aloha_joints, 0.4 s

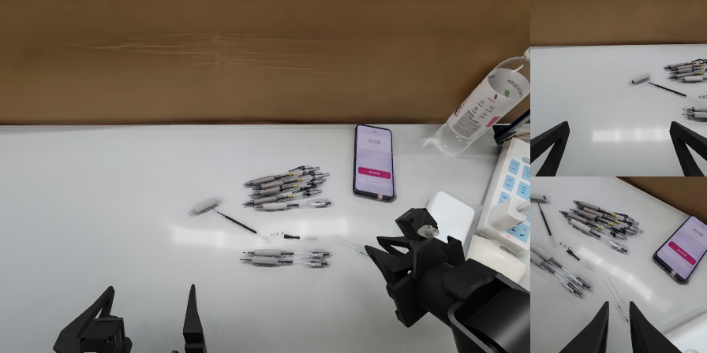R joints -15 5 15 -95 -7 16 60, 490 -82 79, 67 30 -68, 50 -85 12, 20. L joints -5 -5 1 105 5 -1 -32, 440 225 79, 93 -2 -37, -2 -100 -1, 99. Camera 384 106 485, 48 -7 -87, -5 -100 5
[-0.085, -0.082, 0.017, 1.827, 0.080, -0.018, -0.553, 0.99, -0.262, 0.090, 0.267, -1.654, -0.116, 0.272, 1.047, 0.20]

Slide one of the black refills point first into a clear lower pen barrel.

[-0.085, -0.082, 0.017, 1.827, 0.080, -0.018, -0.553, 0.99, -0.410, 0.023, 0.346, -1.498, -0.176, 0.362, 1.149, 0.19]
